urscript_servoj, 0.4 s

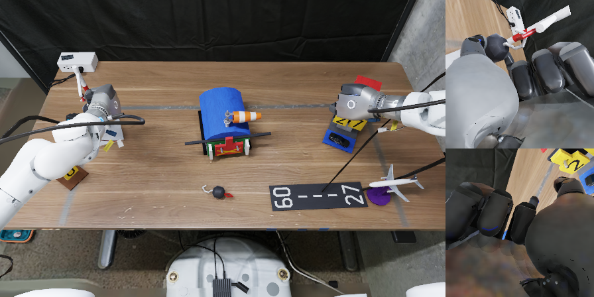R joints -52 -70 5 -110 -90 52 -4, 564 -337 221, 75 -41 -52, -49 -87 -3, 32, tips -82 -142 224, -78 -182 224, -38 -138 130, -17 -140 127, 0 -150 119. L joints 50 70 16 -119 93 -20 -32, 585 416 204, 43 83 -34, 89 -46 -1, 33, tips -57 149 219, -58 194 221, -22 148 125, -2 150 121, 15 159 110. Camera 22 35 869, 53 -1 -85, -2 -100 0
servoj([-0.9061, -1.2195, 0.0846, -1.9246, -1.5658, 0.9147, -0.0664]) # right
rq_move(168) # right
set_thumb([-0.082, -0.142, 0.224]) # right
set_index([-0.078, -0.182, 0.224]) # right
set_middle([-0.038, -0.138, 0.130]) # right
set_ring([-0.017, -0.140, 0.127]) # right
set_little([0.000, -0.150, 0.119]) # right
servoj([0.8708, 1.2134, 0.2749, -2.0740, 1.6308, -0.3528, -0.5581]) # left
rq_move(166) # left
set_thumb([-0.057, 0.149, 0.219]) # left
set_index([-0.058, 0.194, 0.221]) # left
set_middle([-0.022, 0.148, 0.125]) # left
set_ring([-0.002, 0.150, 0.121]) # left
set_little([0.015, 0.159, 0.110]) # left

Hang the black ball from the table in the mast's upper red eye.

rq_move(161) # right
set_thumb([-0.081, -0.143, 0.223]) # right
servoj([0.8828, 1.2098, 0.2617, -2.0735, 1.6339, -0.3584, -0.5464]) # left
rq_move(112) # left
